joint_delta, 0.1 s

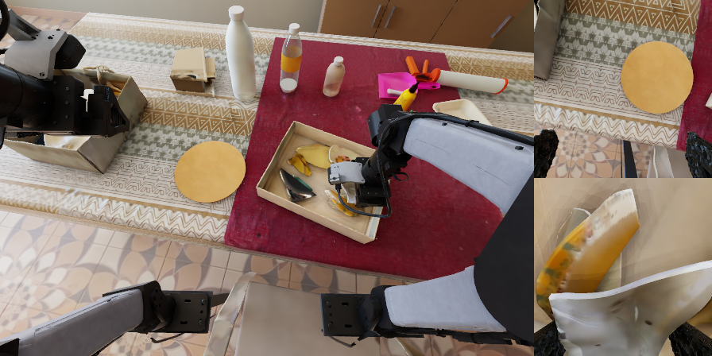R joints -2 96 60 -55 1 -89, 278 -241 36, -2 -1 -100, 100 -6 -2, 76. L joints 13 78 99 -85 7 11, 275 275 296, 45 -1 -89, 0 -100 1, 94. Camera 47 -3 556, 46 1 -89, 2 -100 0

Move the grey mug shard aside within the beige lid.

R493506502504495498513
